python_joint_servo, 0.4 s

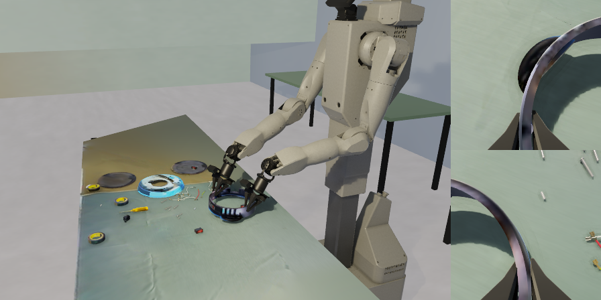R joints -34 7 23 37 -4 -32 4, 764 44 59, 57 25 -78, 40 -92 0, 11. L joints 12 -2 -2 -68 20 37 -27, 679 227 52, 60 20 -77, 33 -94 1, 11. Torso joints -100. Base. Camera 1308 1668 898, -32 -88 -34, -94 34 0
right.servo_j([-0.588, 0.119, 0.401, 0.646, -0.078, -0.566, 0.062])
right.gripper.move(0.011)
left.servo_j([0.207, -0.026, -0.038, -1.194, 0.356, 0.643, -0.476])
left.gripper.move(0.011)
torso.move(-0.100)
base.move(0.000, 0.000, 0.000)

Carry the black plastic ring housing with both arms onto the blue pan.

right.servo_j([-0.561, 0.072, 0.466, 0.802, -0.169, -0.665, 0.026])
right.gripper.move(0.000)
left.servo_j([0.195, 0.001, -0.067, -1.295, 0.432, 0.706, -0.551])
left.gripper.move(0.000)
